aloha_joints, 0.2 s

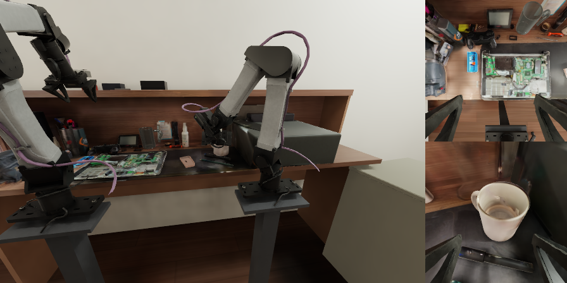R joints 41 87 32 3 47 40, 319 -193 93, 81 -26 -53, -29 -96 4, 88. L joints 13 73 91 -80 6 11, 269 352 310, 48 0 -88, 0 -100 0, 90. Camera -395 -64 338, 94 -13 -32, -14 -99 0
[0.220, 1.276, 1.583, -1.390, 0.106, 0.193, 1.00, 0.718, 1.514, 0.567, 0.060, 0.815, 0.689, 0.99]

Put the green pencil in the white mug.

[0.220, 1.276, 1.583, -1.390, 0.106, 0.193, 1.00, 0.737, 1.498, 0.636, -0.186, 0.685, 0.629, 1.00]
